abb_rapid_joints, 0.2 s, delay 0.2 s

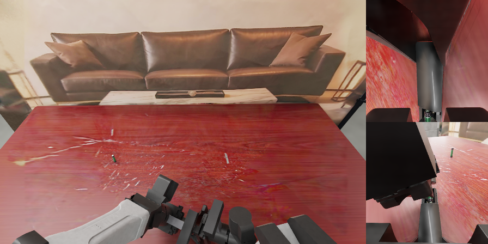R joints 14 114 26 66 -50 -17, 321 -21 9, 40 88 -25, 91 -41 0, 33. L joints -28 104 59 -23 4 87, 361 70 23, 30 -24 -92, -85 38 -37, 8. Camera 81 -7 703, 73 1 -69, 1 -100 0
T_ROB_R: MoveAbsJ [13.6,114.3,26.0,66.1,-49.8,-17.5], vmax, fine, tool0;
T_ROB_R: g_MoveTo 33.0;
T_ROB_L: MoveAbsJ [-27.8,103.6,59.3,-23.4,4.1,86.7], vmax, fine, tool0;
T_ROB_L: g_MoveTo 7.7;

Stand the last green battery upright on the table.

T_ROB_R: MoveAbsJ [13.8,114.9,25.7,63.3,-48.9,-17.7], vmax, fine, tool0;
T_ROB_R: g_MoveTo 19.8;
T_ROB_L: MoveAbsJ [-25.9,100.2,67.3,-33.5,6.4,86.5], vmax, fine, tool0;
T_ROB_L: g_MoveTo 0.0;
